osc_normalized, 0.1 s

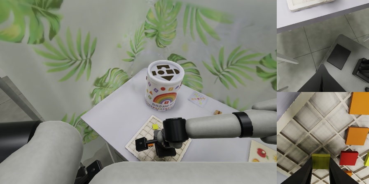R 289 -40 27, -1 0 -100, 99 11 -1, 24. L 185 189 26, 38 -60 -71, -84 -54 0, 0. Base. Camera 66 58 619, 69 0 -72, 0 -100 0

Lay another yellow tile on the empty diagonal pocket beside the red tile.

[0.003, 0.004, -0.005, 0.003, -0.007, 0.008, 0.54, 0.000, 0.000, 0.000, 0.000, 0.000, 0.000, 1.00, 0.000, 0.000, 0.000]
